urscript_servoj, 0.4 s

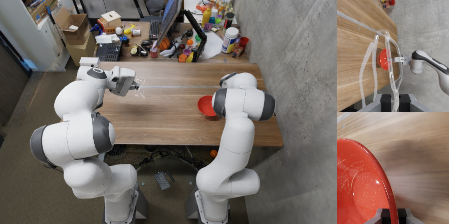R joints -1 29 -17 -120 51 128 -9, 533 -351 78, 4 50 -87, -1 -87 -50, 4. L joints 11 -7 -2 -134 -66 101 85, 478 160 362, 7 -90 -43, -4 -43 90, 8. Camera -185 -1 1176, 53 -1 -85, 0 -100 1
servoj([-0.0179, 0.5125, -0.2921, -2.0961, 0.8836, 2.2411, -0.1607]) # right
rq_move(243) # right
servoj([0.2001, -0.1225, -0.0300, -2.3361, -1.1576, 1.7601, 1.4829]) # left
rq_move(230) # left

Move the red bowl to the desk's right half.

servoj([-0.0307, 0.5525, -0.2995, -2.0551, 0.8495, 2.2029, -0.1622]) # right
rq_move(255) # right
rq_move(255) # left
